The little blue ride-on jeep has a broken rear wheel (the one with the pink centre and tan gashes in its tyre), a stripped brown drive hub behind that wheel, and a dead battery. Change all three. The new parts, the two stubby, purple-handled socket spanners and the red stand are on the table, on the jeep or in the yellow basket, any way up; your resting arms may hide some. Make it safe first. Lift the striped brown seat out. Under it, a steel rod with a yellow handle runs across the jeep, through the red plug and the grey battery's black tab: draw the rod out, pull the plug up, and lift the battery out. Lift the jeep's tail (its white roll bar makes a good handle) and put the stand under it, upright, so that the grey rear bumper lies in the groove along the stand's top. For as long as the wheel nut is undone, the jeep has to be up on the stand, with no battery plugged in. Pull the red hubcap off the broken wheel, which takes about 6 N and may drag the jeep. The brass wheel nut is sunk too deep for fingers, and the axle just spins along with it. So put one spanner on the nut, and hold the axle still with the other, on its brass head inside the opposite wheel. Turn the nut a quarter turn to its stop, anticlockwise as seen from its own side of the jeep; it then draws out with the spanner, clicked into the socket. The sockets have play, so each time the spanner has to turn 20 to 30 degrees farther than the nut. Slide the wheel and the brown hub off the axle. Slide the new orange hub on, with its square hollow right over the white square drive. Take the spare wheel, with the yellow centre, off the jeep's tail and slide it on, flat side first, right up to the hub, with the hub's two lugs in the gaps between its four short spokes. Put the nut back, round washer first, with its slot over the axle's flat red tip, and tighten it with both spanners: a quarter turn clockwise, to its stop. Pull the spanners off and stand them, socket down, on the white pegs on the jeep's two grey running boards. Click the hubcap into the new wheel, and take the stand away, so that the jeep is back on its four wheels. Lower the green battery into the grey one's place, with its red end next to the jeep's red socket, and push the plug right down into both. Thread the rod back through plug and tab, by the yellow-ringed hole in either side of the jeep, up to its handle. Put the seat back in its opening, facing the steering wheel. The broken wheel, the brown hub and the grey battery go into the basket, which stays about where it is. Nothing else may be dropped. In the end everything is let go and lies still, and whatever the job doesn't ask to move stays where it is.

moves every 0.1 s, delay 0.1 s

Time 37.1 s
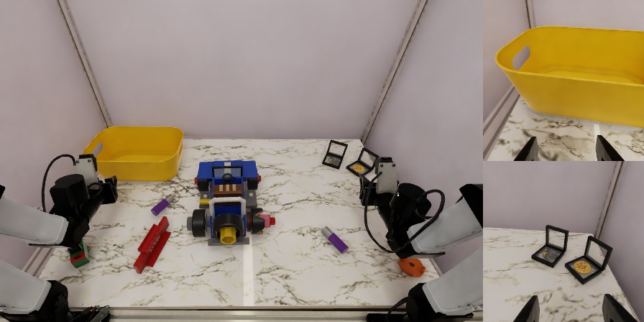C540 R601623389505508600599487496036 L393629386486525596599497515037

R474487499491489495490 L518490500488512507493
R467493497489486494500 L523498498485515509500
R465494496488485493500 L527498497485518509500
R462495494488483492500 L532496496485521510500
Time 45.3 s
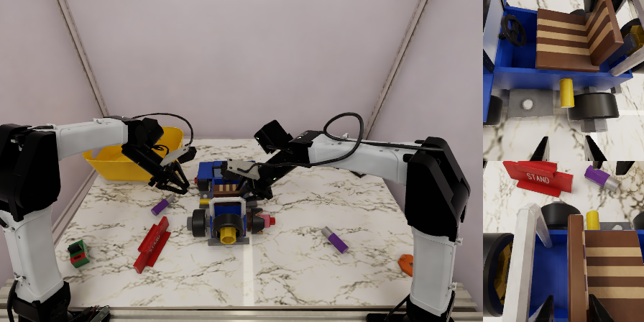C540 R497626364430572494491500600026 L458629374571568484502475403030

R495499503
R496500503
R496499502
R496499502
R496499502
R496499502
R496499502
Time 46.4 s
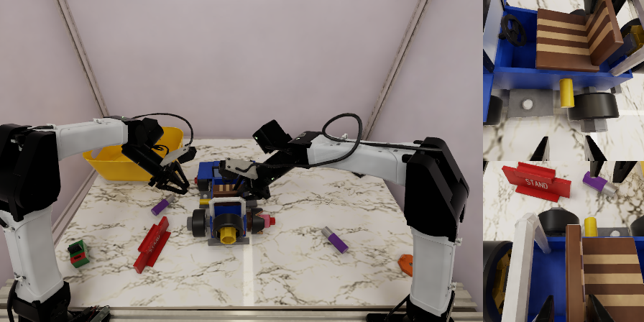C540 R495626365429570494492500600026 L458629374571568484502475403030

R500502502
R500501502
R500501502
R500501501
R500502502
R500502502
R500501502
R500501502500501499474
R500501501500501500474
R500501501500501500487
R501501500500501499489
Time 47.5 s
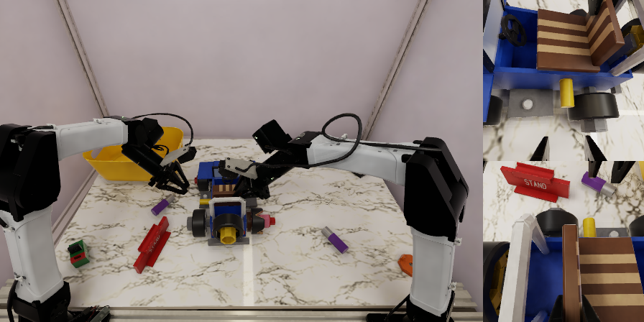C540 R495626365429570495492500600012 L458629374571568484502475403030

R501501500500501499489
R501501500500501499489
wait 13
R501493500 L503503499500498497500
R501484500 L507506498500496494500
R504473502 L509507497500495491500
R507462504 L512501501503494489500
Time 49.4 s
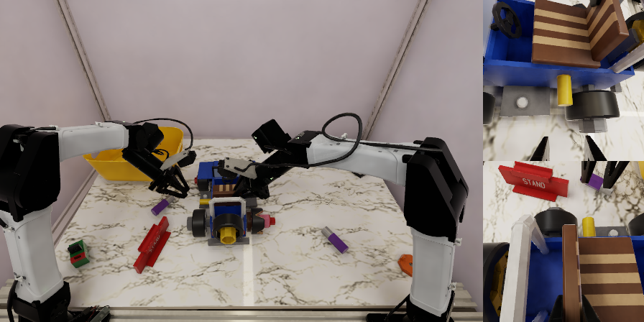C540 R495625365431572496494500600012 L458634372573566482503471404030

R512454510501500502490 L514493505505495488500
R517450516501501503490 L514490507506496489500
R520455516501500503490 L513489507505497490500
R527459522501502503490 L511490505504498492500
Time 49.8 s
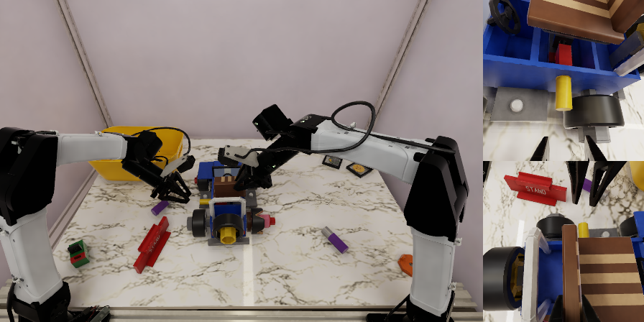C540 R497615366432573497496501600012 L460636371578561486506472404030

R531464523502502503490 L510491504504499493500
R532467523501501503490 L509490503503499494500
R534472526502501504490 L509490502503499495500
R535476528502501505490 L508490502503500496500
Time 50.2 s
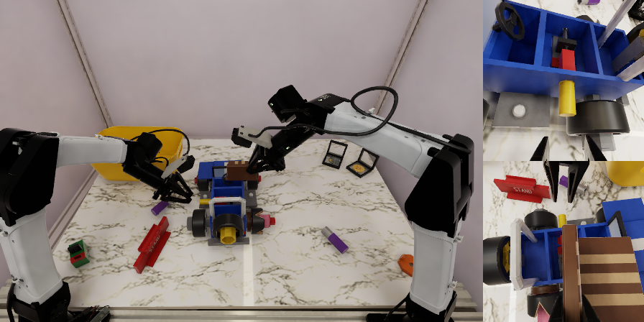C540 R506606374433574502504501600012 L461636372580558488506472404030

R535484528502501505490 L507490501503500496500
R534492527502501505490 L507490501503500496500
R532496528503501506490 L506490501503500497500
R531499528503500506490 L506490501503500497500
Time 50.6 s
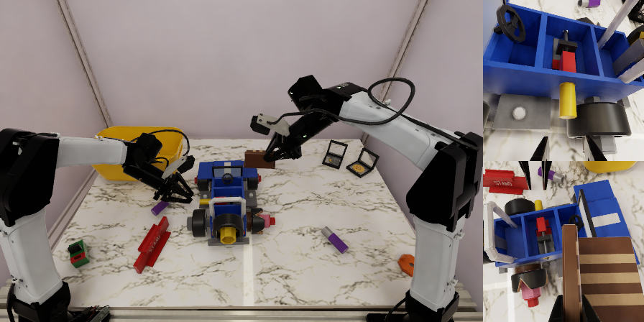C540 R520605385435575508514501599012 L461637372581557489506472404030

R520499519503498506490 L506489501503500497500
R519507519502498506490 L506489501503500497500
R519514518502498506490 L506490501502501498500
R523519523502498506490 L506490501502501498500
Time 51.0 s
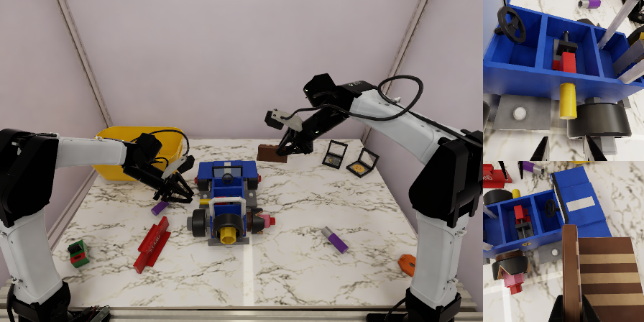C540 R528607391436576511519501598012 L461636372582557489506473404030

R517512521504498507490 L506490501502501498500
R517512524505498507490 L506490501
R515516522506497508490 L506490501
R517521524506497508490 L506490501
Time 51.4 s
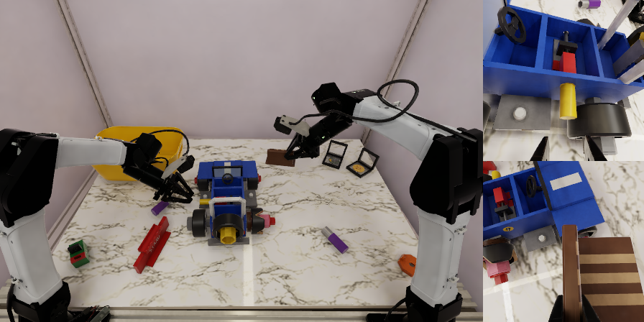C540 R535614396437577513523502597012 L461636372582557489506473404030

R511516519505496508490 L505490501
R513519522506496507490 L504491502
R512519521507496508490 L502491504
R513523520507496508490 L502493504
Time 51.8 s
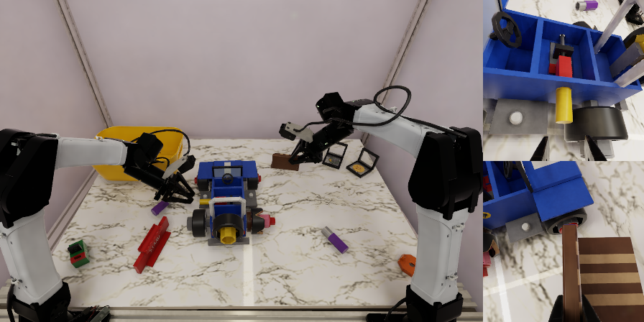C540 R540622400437577514525503597012 L462636371582556489505473404030

R514529521506496508490 L502494504
R514532522506496508490 L501494504
R508521518507495508490 L501494504
R506518515507494508490 L501494504
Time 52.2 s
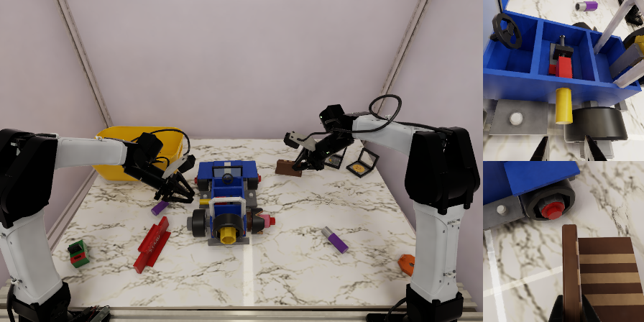C540 R545634405438577515527504596012 L462635371582556489505473404030

R504514513508494508490 L501494504
R502507511508494508490 L501494504
R502510509506495508490 L501495503
R501509508506495508490 L501497502
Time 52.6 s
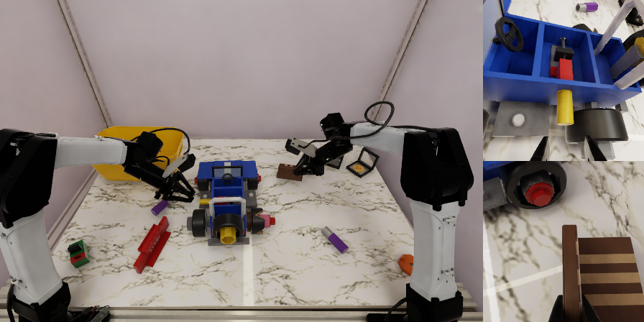C540 R547642407437576516527502596012 L463634372582556489505474404030

R500505507506495508490
R500506505505495508490
R500504505505495507490
R499503505505495507490
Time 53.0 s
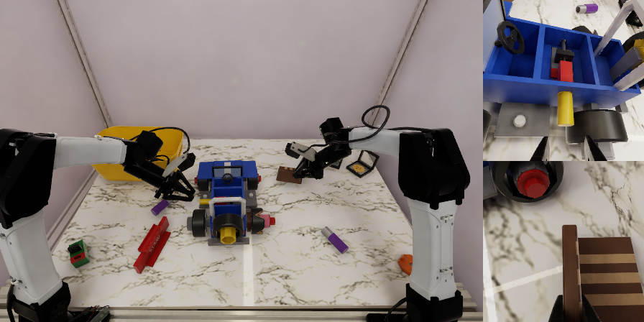C540 R548646408437576516527502596012 L463634372582556489505474404030

R499501504505495507490
R499501503505495507490
R500502503505495507490
R499503503504495507490
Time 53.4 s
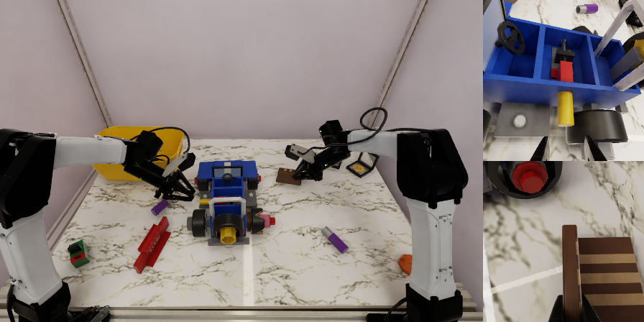C540 R548648408437576516526501596012 L463634372582556489505474404030

R499503503504495507490
R500504502503496507490
R501503501503496506490
R501502500502496506490
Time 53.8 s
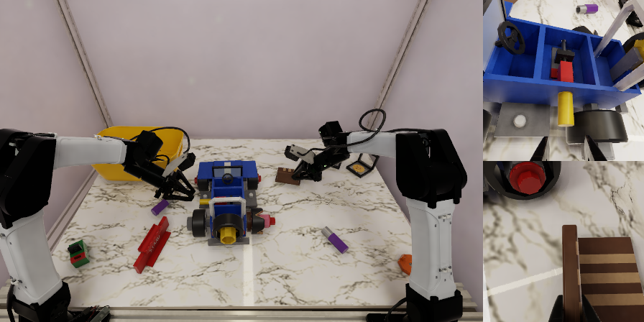C540 R547648409435574518526499597012 L463634372582556489505474404030

R502502500502496505490
R502502500502496505490
R502502500501496505490
R502502500502496505490
R502502500501496505490
R502502500502496505490
R502502499501496505490
R502502500502496505490
R502502500502496505490
R502502499501496505490
R502502499501496505490
R502502500501496505490 L506504499500500500506
R502502500502496505490 L512508498499500500506
R502502500502496505490 L516511498
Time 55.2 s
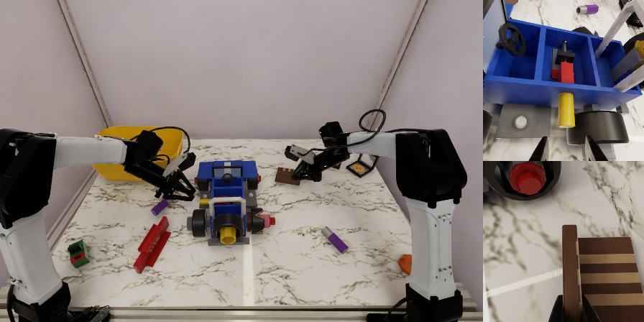C540 R547648409435574518525499597012 L464634372583555490505475403033

R502502500502496505490 L515515497
R502502499501496505490 L508516498497498501500
R502502499501496505490 L505520498496498502500
R502502499501496505490 L503523497495498503500
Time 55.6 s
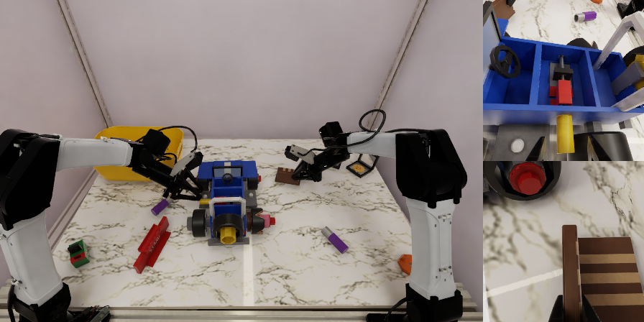C540 R547648409435574518525499597012 L469633373584553490503477403035

R502502500502496505490 L503524496495498503500
R502502500502496505490 L504526495495499504500
R501501499501497504490 L503528495495498504500
R501501499501497504490 L501528496495498504500
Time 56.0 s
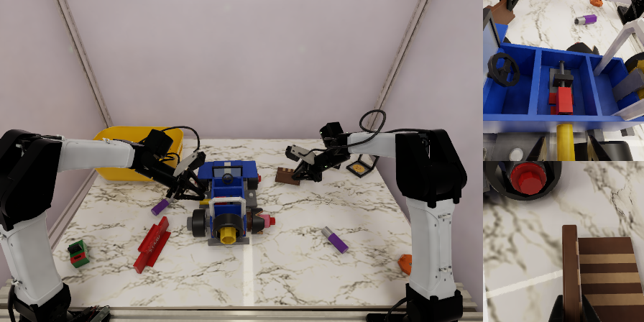C540 R547648409434573517524499597012 L472633372585552490503478403035

R501501499501498503490 L499528496495498505500
R501501499501497503490 L498527497495498505500
R501501499501497503490 L497527497495498505500
R501501499501497503490 L496526497495498505500
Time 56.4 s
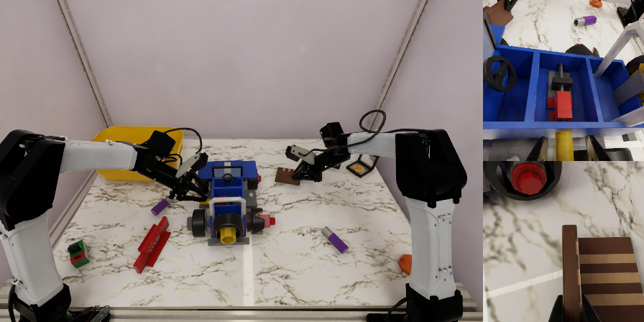C540 R547648409434573517524499597012 L473633372585552490503477403035

R501501499501498503490 L495526497495498505500
R501501499501498503490 L494526497495498505500
R501501499501498503490 L494526496495498506500
R501500499500498503490 L494526496495498506500
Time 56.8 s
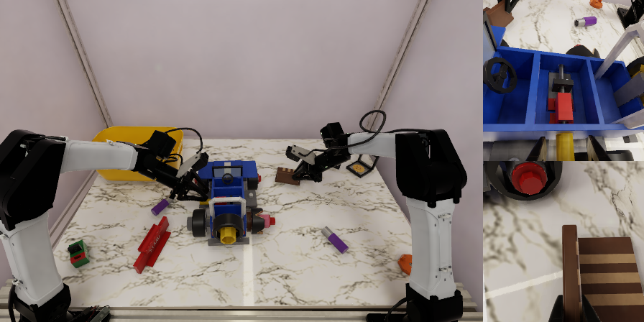C540 R547649409433572517524499597012 L474633372585552490503478403035

R500500499500498502490 L494526496495498506500
R500500499500498502490 L494526496495498506500
L494526496495498506500
L494526496495498506500
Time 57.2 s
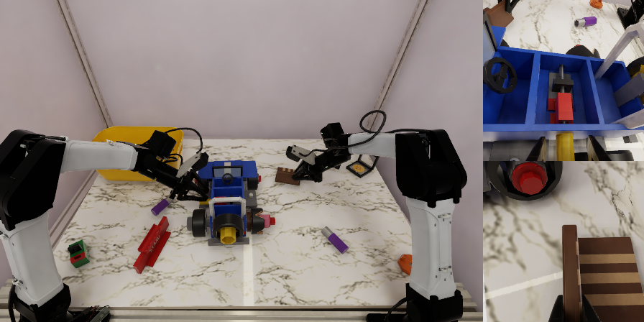C540 R547649409433572517524499597012 L474634372585552490503477403035

L494524497496498505500
L496516498497499504500
L498507500
L499501502
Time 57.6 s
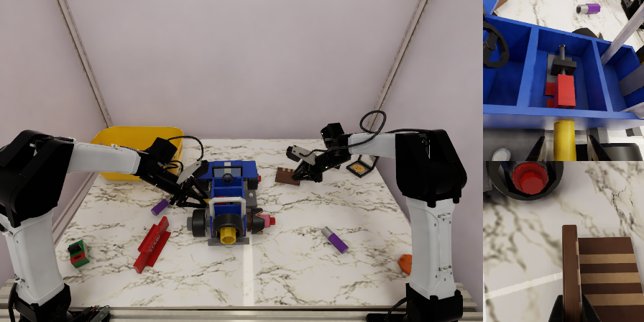C540 R547649409432571516523499597012 L472640371583555489505473404035

hold
hold
hold
hold
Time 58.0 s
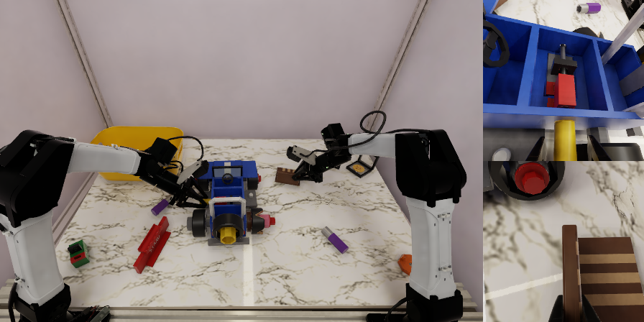C540 R547649409432571516522499598012 L472640371583555489505473404035

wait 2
L500498502
L500498501
L500498501
L500498501501500499464
L500498502501500499464
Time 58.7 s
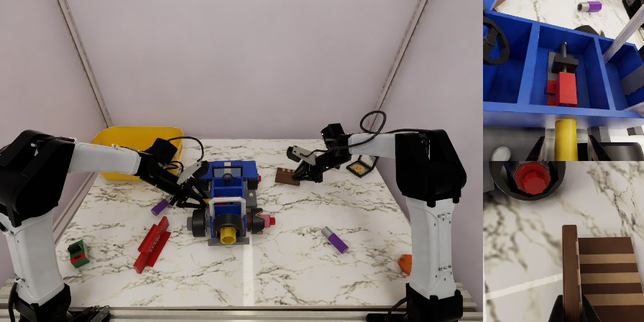C540 R547649409431571516522500598012 L472640371582556489506472404019

L500498501501500499481
L500497501501500499483
L500498501501500499483
L500498501501500499483
L500498501
L500498501
L500498501
L500498501
L500498501
L500498501
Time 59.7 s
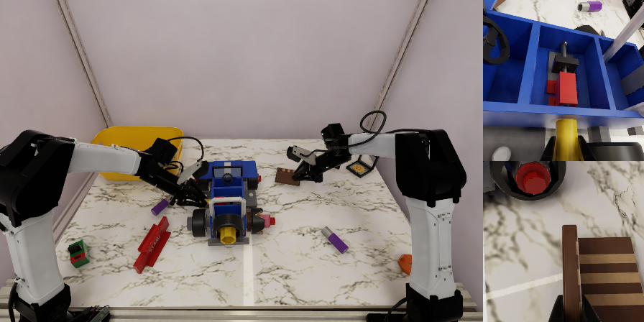C540 R547649409431571516522500598012 L472640371582556489506473404018

L500498501
L500498501
L500498501
L501498501
L501498500
L501498500
L501498501
R500500501501500500519 L491498500
R500500501501500500519 L483498500
R500500501501500500517 L475498498
L469498496
R504487499 L465498496
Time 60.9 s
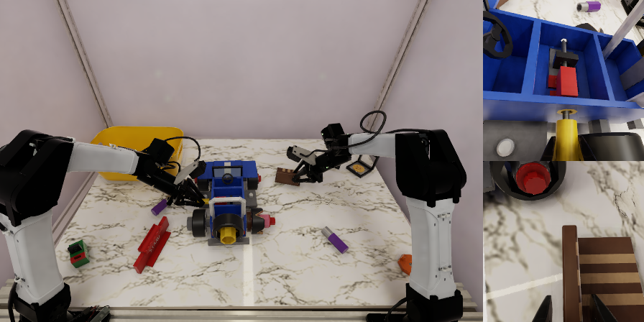C540 R547649409431571516522500598030 L468641371583554488504473404018

R509475498 L464498495
R505463493500500499500 L464498495
R501452489501499499500 L464497495
R488450481501497498500 L467497495
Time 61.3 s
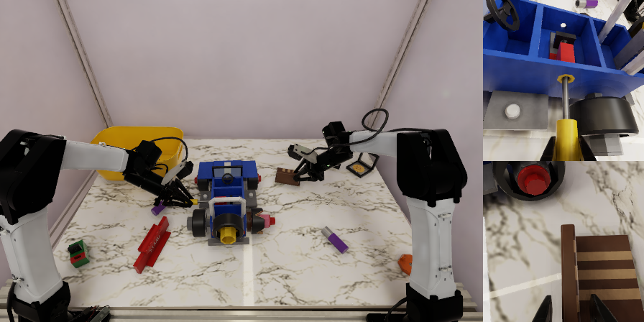C540 R548645408432572514523502597030 L459641371584553488504472404018

R478451475501496496500 L470497495
R472459472500495495500 L473497495
R466469469499494493500 L475496495
R466475470498496493500 L476496495
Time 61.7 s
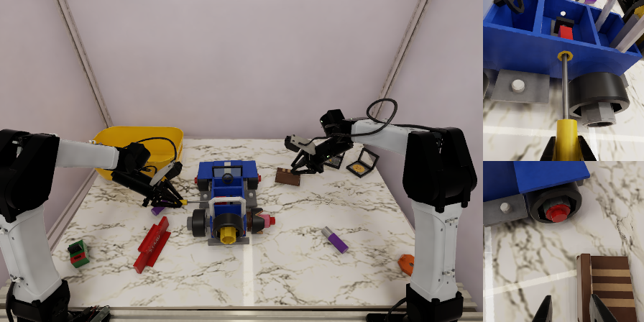C540 R540634402432573511516500599030 L452641370584553489504473404018

R468477471498497492500 L476496495
R479480479499499494500 L482496496
R478479480500499494500 L482495496499500503490
R477479480501499494500 L481494496499499503490
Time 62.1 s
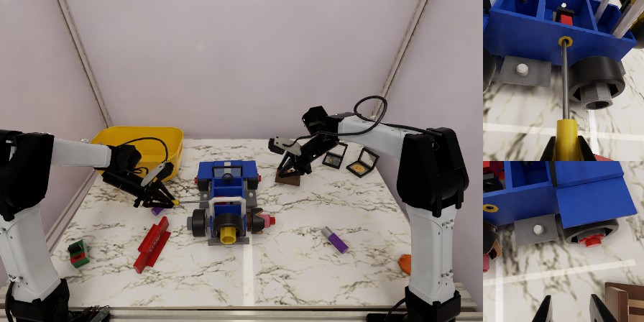C540 R530631395435576504509503600030 L446641370584554490505474403018

R470479476501498493500 L478493496499499503490
R475481479501498494500 L483492497
R474485479501498494500 L482490497501497503490
R476489481501499493500 L480487498502494503490
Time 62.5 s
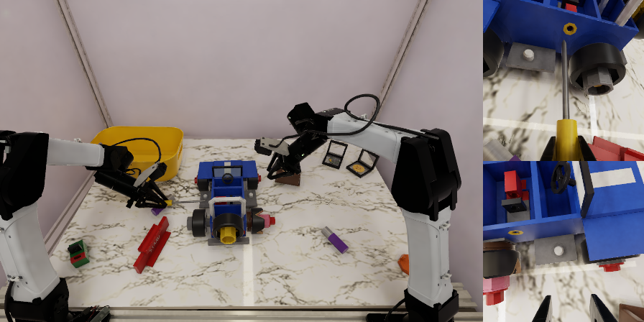C540 R520627389438578501503502600030 L441642370583556492508474404018

R470491478501498492500 L474485499503491504490
R476495482500499493500 L479487497502492503490
R474502481499499493500 L478489498501490504490
R475510483498500491500 L476492499501487504490
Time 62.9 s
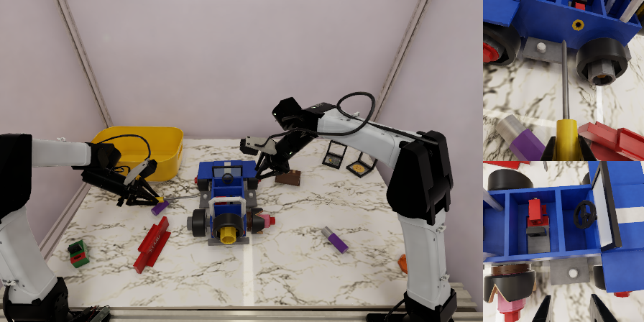C540 R510621383440580500498498600030 L434639371581558501516479404018

R471512482498499491500 L472492500501484505490
R465511480499498491500 L465492504503480505490
R463511477500498491500 L463493508504478506490
R474510483500500492500 L470497507503482505490
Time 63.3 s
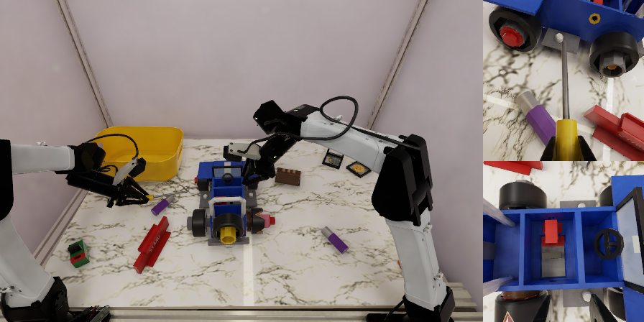C540 R498623377444583497493499600030 L425637372577561517533484407018

R480515488500501492500 L469503509503480505490
R483518492500502493500 L467507511504479505490
R486520496500503494500 L464514510504477504490
R488521497500502495500 L464516513506477504490
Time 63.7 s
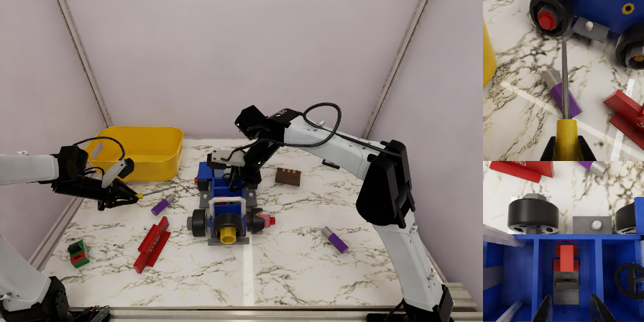C540 R491627373447585496491500600030 L416640373570564533551489415018

R492516498501502496500 L471517514507480504490
R495511502502503497500 L476516514507483504490
R496506504503503498500 L480512514508486504490
R497504504503503499500 L482509514508488503490
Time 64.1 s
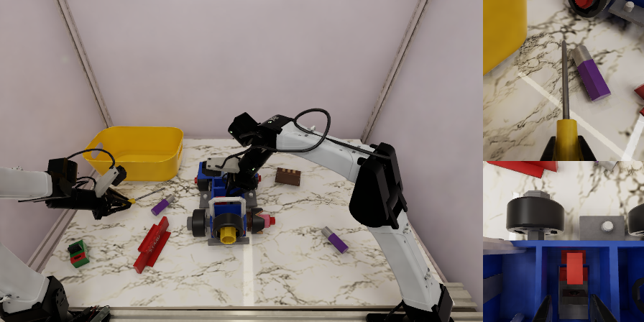C540 R490630372449586495491501600030 L409648374561564546565493424018

R497504503502502499500 L486510511507490503490
R497504502502502499500 L489512509505492502490
R498505502502502498500 L492513507503494501490
R498505502502502498500 L493514506501496501490
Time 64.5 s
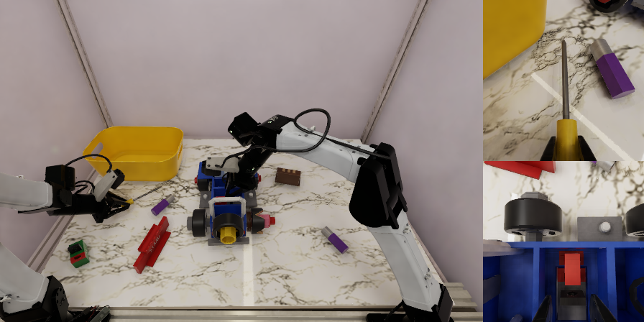C540 R490630372449586495491501600030 L407650375557562554569499428018

R498505502502502498500 L494513505500497501490
R498505502 L495510503500497501490
R497505501 L495510502
R497504501 L496511500
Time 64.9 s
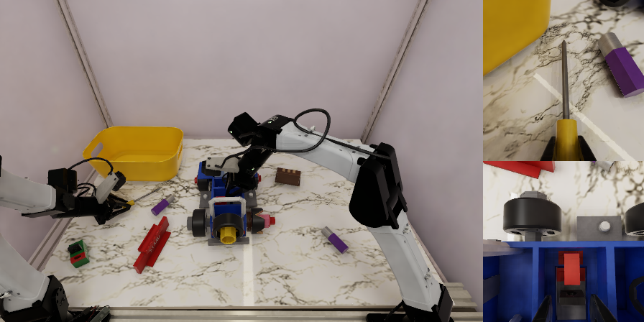C540 R490630373450586496492500600030 L406653377556562555570500429018

R498503501 L496512501
R499503502 L496511500498497500490
R500502502 L496509500
R500502502 L496506500
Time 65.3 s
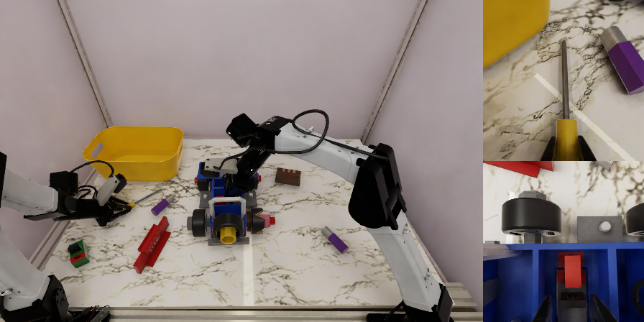C540 R489630372450587497492500600030 L406656377556562555570500429018

R500502502 L496505500
R500502502 L497505499
R500502502 L497505499
R500502502 L497505499
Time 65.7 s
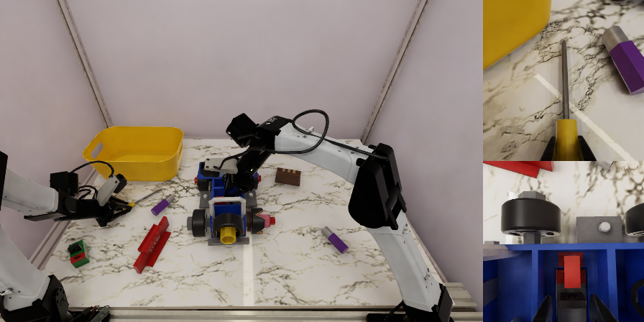C540 R489630372450587497492499600030 L406656377556561556570501429018

R500502502 L497505499
R500502502 L497505499
R500502501 L497505499
L497504499
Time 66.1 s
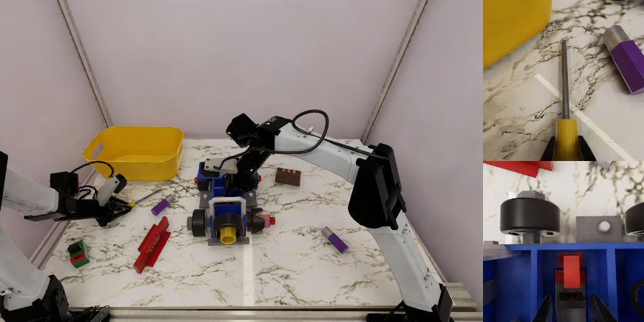C540 R489631373450587497493499600030 L406656377555562556571500429018

L498503499
L498501499
hold
hold
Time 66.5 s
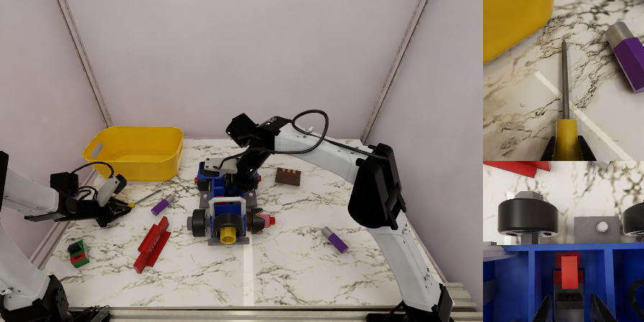C540 R489631373450587498493499600030 L405657377555562556572500430018

hold
R497508499499500500506
R493514499499500500506
R491519499499500500505
R490521499
R493517499
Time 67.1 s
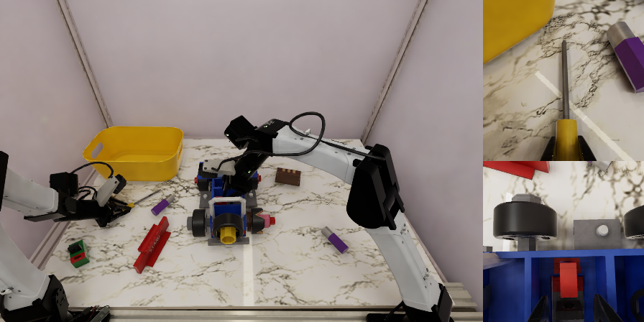C540 R487634373450586498493499600036 L405657377555562556572500430018

R494513500
R495510500
R495510500
R495513499
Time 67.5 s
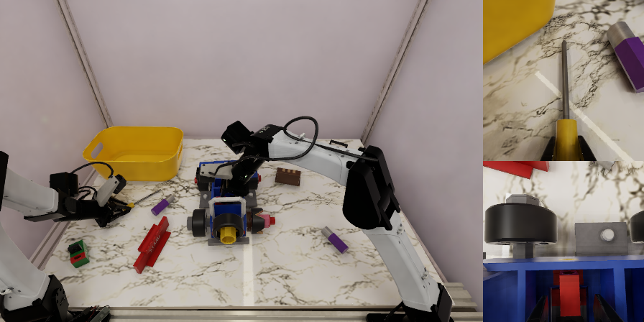C540 R485636373449586498493499600036 L405657377555562556572500430018

R496514499
R497513499
R497510499
R498508499
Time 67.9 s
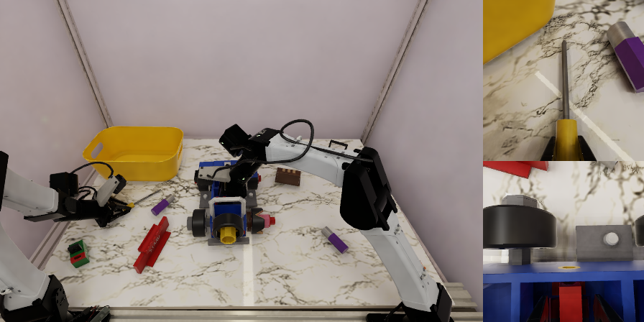C540 R484639373450586498493499600036 L405657377555562556572500430018

R499507499
R500506499
R500506499
R501506498
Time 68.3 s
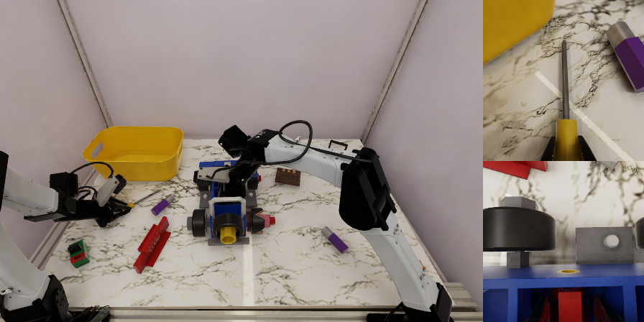C540 R483639373449586498493498600036 L405657377555562556572500430018

R501505498
R501505498
R500504499
R500504499
